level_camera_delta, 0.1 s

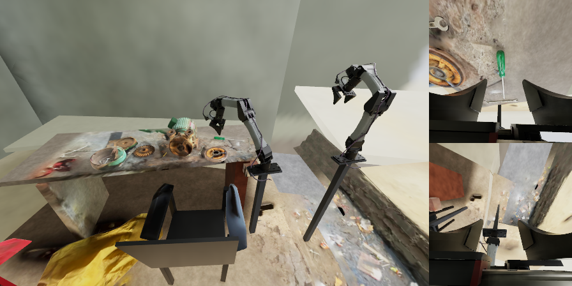R 915 456 1237, -11 88 47, 98 1 21, 87. L 44 690 1226, -19 98 6, 26 -1 97, 87. Camera 769, 0 55 84, 100 0 0

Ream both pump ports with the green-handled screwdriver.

L494510493494493497500
